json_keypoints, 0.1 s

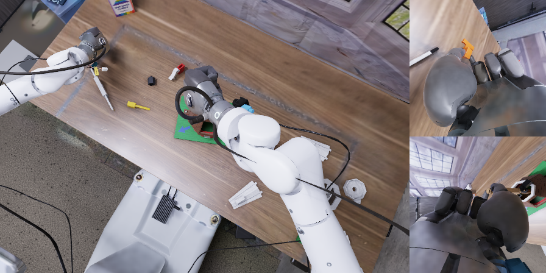R 578 -10 326, 77 1 -64, -2 -100 -4, 12, tips -32 -156 234, -32 -175 235, -13 -152 139, 9 -147 136, 26 -157 126. L 596 516 51, 2 73 -69, 100 -4 -1, 13, tips -33 147 234, -33 169 234, -12 143 142, 9 141 144, 23 151 131. Camera 318 -134 956, 20 11 -97, 48 -88 0
{"right": {"points": [485.3, -11.3, 402.3, 578.2, 5.4, 326.6, 577.6, -26.1, 325.4], "thumb": [-32.0, -155.8, 233.5], "index": [-31.6, -174.6, 235.1], "middle": [-13.5, -151.8, 139.1], "ring": [8.7, -147.2, 136.1], "little": [26.3, -157.0, 125.7]}, "left": {"points": [593.5, 429.3, 133.1, 612.7, 515.7, 50.4, 579.6, 516.9, 50.6], "thumb": [-32.6, 147.4, 234.3], "index": [-32.7, 168.6, 234.3], "middle": [-11.8, 143.5, 142.3], "ring": [9.2, 141.4, 143.8], "little": [23.3, 151.0, 131.4]}}

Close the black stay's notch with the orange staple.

{"right": {"points": [485.5, -11.5, 402.4, 578.3, -0.4, 326.4, 577.9, -20.4, 325.6], "thumb": [-32.1, -155.6, 233.6], "index": [-31.5, -174.2, 234.9]}, "left": {"points": [579.5, 411.7, 141.6, 595.6, 496.8, 57.9, 575.7, 498.4, 58.0]}}
